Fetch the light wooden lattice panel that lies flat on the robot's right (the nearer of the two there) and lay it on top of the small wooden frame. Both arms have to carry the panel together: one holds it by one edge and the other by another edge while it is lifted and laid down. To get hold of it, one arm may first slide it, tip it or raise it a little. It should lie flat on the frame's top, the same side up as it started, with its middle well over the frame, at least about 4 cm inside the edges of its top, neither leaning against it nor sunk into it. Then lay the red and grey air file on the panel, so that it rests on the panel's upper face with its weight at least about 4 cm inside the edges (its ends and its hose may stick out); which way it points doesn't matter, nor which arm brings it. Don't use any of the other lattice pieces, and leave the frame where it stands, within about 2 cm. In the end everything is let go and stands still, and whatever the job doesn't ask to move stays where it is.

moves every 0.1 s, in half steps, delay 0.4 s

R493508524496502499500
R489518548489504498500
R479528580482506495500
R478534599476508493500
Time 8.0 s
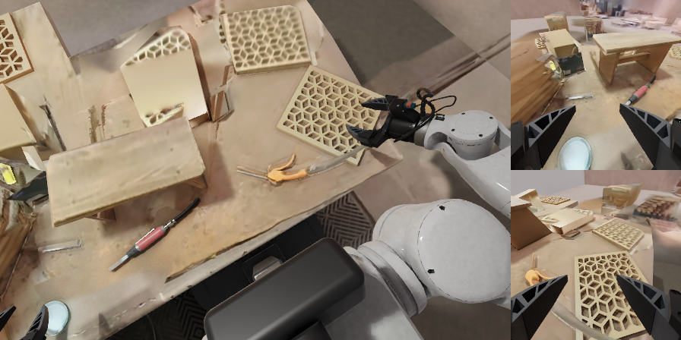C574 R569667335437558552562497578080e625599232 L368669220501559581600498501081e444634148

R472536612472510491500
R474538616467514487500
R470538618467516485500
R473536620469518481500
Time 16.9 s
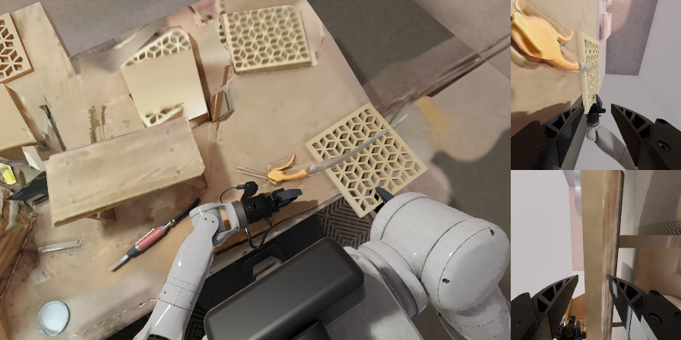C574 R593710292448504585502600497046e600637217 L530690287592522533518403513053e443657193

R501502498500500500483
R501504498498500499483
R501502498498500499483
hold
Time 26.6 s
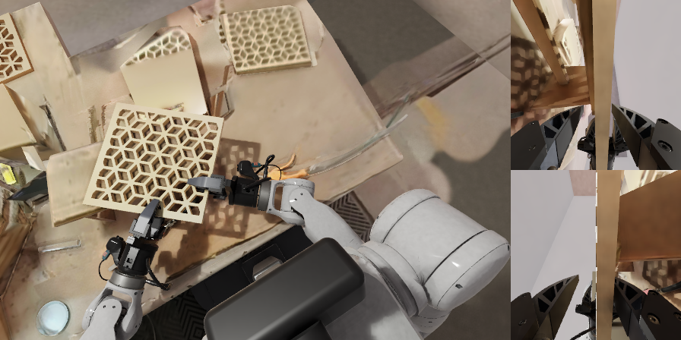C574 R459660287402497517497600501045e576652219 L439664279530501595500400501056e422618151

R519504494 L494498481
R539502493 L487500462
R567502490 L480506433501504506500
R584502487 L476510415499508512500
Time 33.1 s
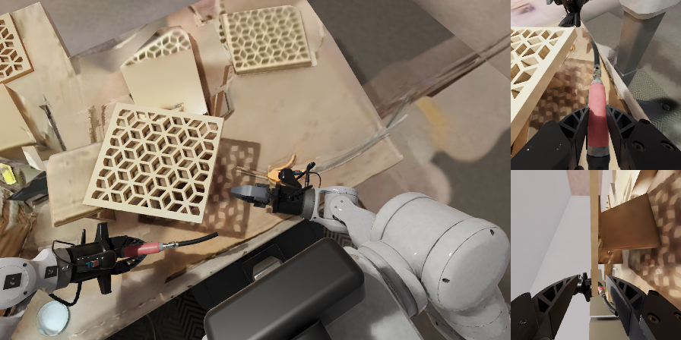C574 R485662282401500517500600500045e598637216 L431670252559579516509514401027e401573177

L517462613483502493490
L513478623486500495490e517496645
L508504619492500497490e517520631
L509518618
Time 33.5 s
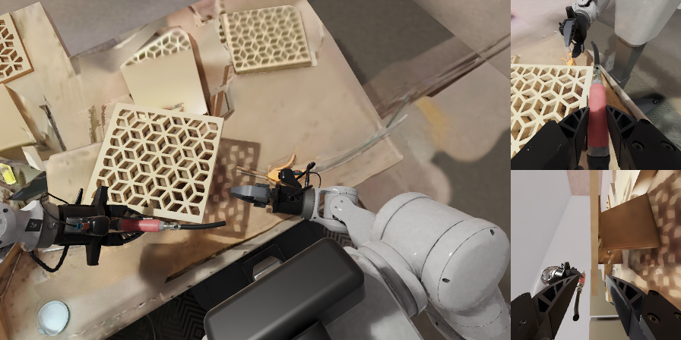C574 R485662282401500517500600500045e598637216 L437650266561579504496508400027e401562193

L505540588
L506552569
L505554535
L508546513
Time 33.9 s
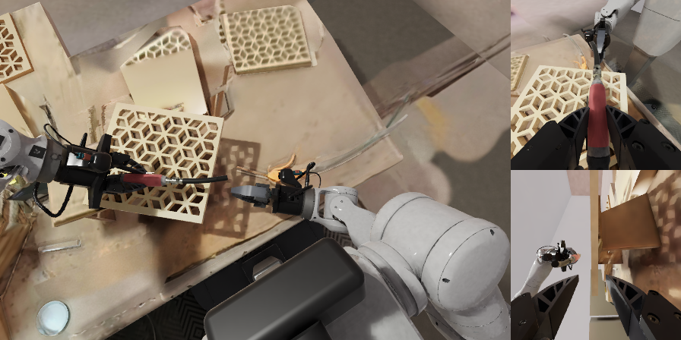C574 R485662282401500517500600500045e598637216 L438646290564577499497501400027e404559220

L506532502
L506522502
L503510502
L503502502
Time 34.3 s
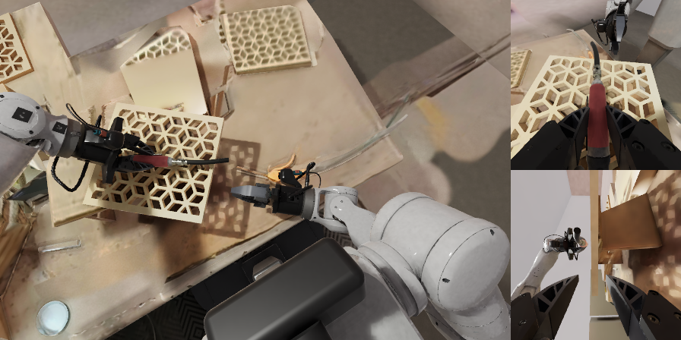C574 R485662282401500517500600500045e598637216 L438655301564577498497500400027e407566234

hold
hold
hold
hold
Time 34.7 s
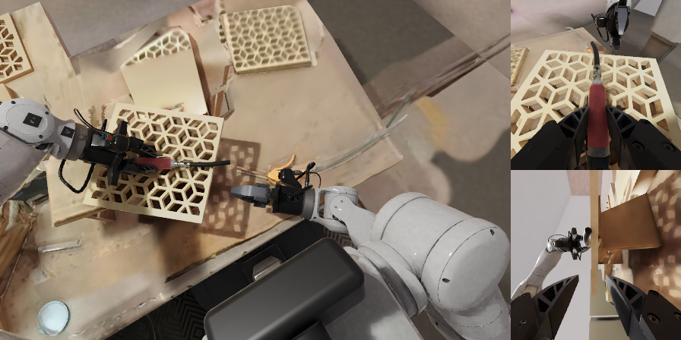C574 R485662282401500517500600500045e598637216 L438659301564577498496500400027e407568235

hold
L502500501500500500532
L502500501500500500532
L500500500500500500525
L500500500500500500506
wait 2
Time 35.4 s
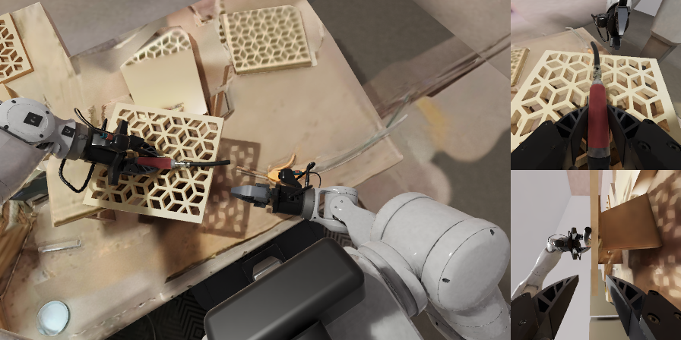C574 R485662282401500517500600500045e598637216 L439659302564577498496500400043e407568236

hold
L486484500
L473466501
L463440504
L461424504
L467432506
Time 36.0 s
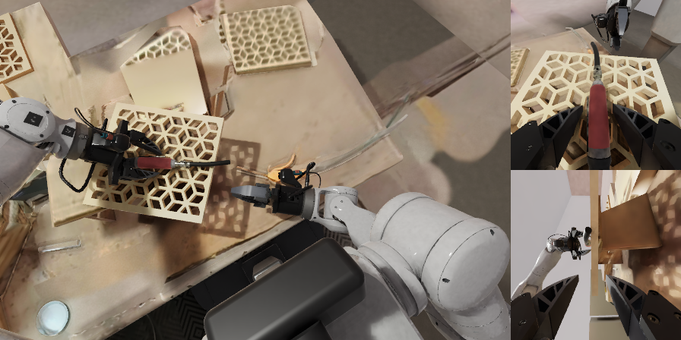C574 R485662282401500517500600500045e598637216 L438659302564577497496500400058e407568235

L477446506
L489470502
L494488501
hold
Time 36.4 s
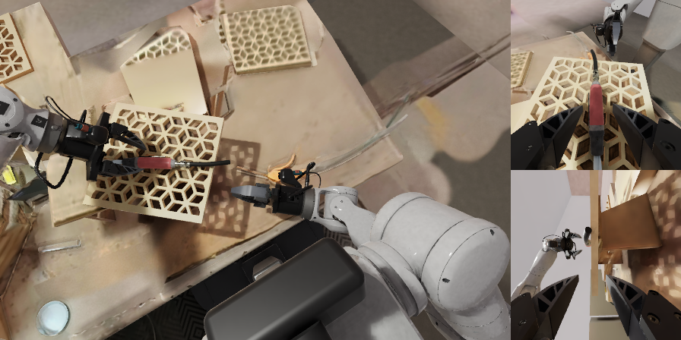C574 R485662282401500517500600500045e598637216 L432648302564577497496500400058e407566233

hold
hold
hold
hold
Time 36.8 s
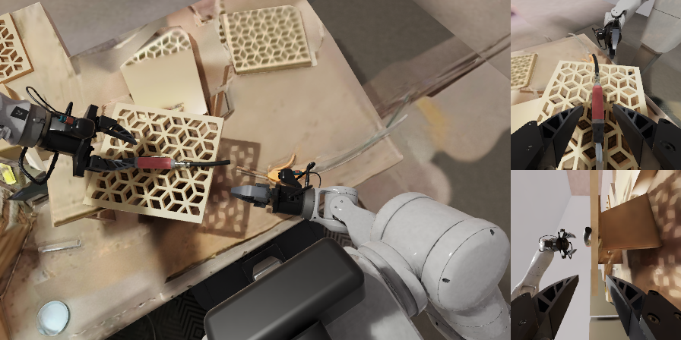C574 R485662282401500517500600500045e598637216 L430642302564577498496500400058e407564232

hold
hold
hold
hold
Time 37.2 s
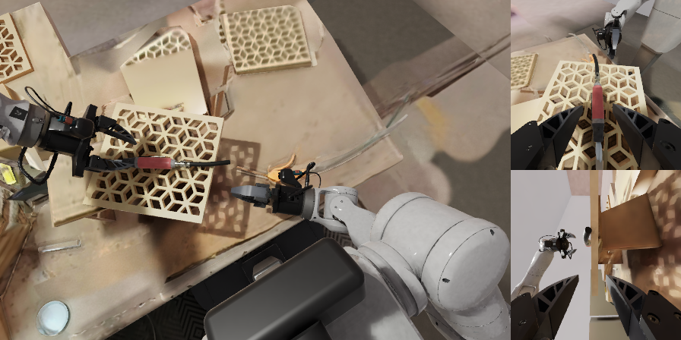C574 R485662282401500517500600500045e598637216 L430642302564577498496501400058e407564232

hold
hold
hold
hold
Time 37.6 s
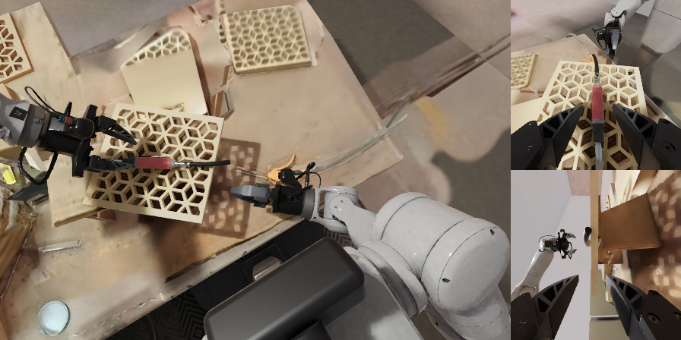C574 R485662282401500517500600500045e598637216 L430642302564577498496501400058e407564232

hold
hold
hold
hold
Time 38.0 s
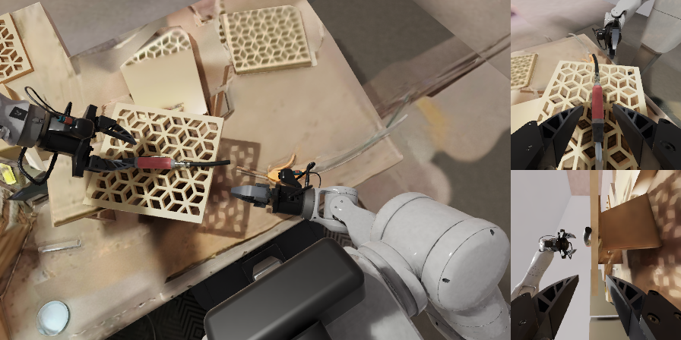C574 R485662282401500517500600500045e598637216 L430642302564577498496501400058e407564232

done
